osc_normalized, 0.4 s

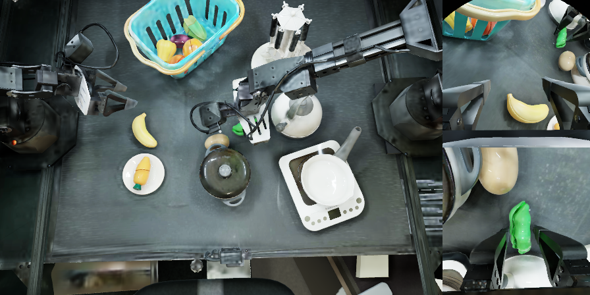R -11 -60 20, 0 4 -100, 98 21 1, 34. L 46 223 95, 14 -80 -58, -77 -46 44, 62. Camera -292 10 792, 28 0 -96, -3 -100 -1

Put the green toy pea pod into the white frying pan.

[-0.002, 0.015, 0.060, 0.003, 0.002, 0.001, 0.45, 0.000, 0.000, 0.000, 0.000, 0.000, 0.000, -1.00]
